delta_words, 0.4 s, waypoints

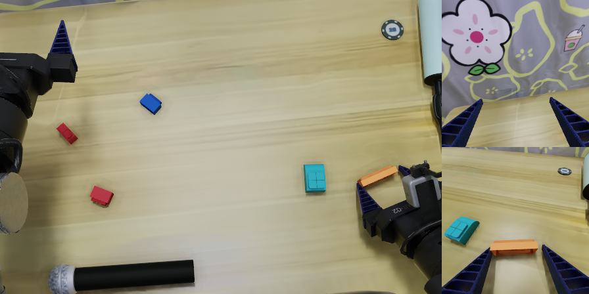R 264 870 187, -32 56 77, 92 0 39, 76. L -270 667 359, 4 28 96, 100 -1 -4, 103. Camera 892, 0 96 27, 100 0 0

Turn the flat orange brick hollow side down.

R left 9 up 3 tipnear 16 ccw 2 tipright 6 open 1
